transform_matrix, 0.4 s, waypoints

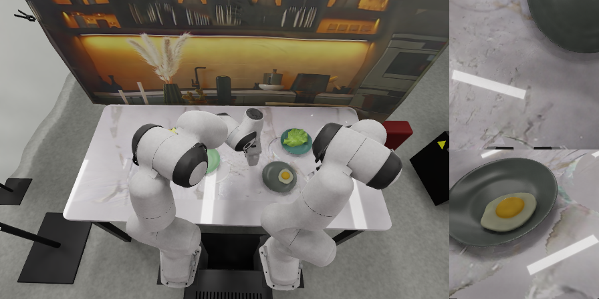R 346 -426 78, 10 58 -81, 89 -41 -19, 78. L 417 -74 170, -2 7 -100, -97 -24 0, 12. Camera -199 -8 1183, 53 3 -85, 2 -100 -2
right matrix: 0.440 0.892 0.099 0.346 0.702 -0.411 0.582 -0.426 0.560 -0.187 -0.807 0.078; gripper: 0.078
left matrix: 0.238 -0.971 -0.020 0.417 -0.969 -0.239 0.068 -0.074 -0.071 0.003 -0.997 0.170; gripper: 0.012

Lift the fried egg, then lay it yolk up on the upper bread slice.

right matrix: 0.284 0.955 0.084 0.357 0.705 -0.267 0.657 -0.432 0.650 -0.127 -0.749 0.071
left matrix: 0.120 -0.993 -0.011 0.409 -0.989 -0.121 0.089 -0.139 -0.090 0.000 -0.996 0.159; gripper: 0.011
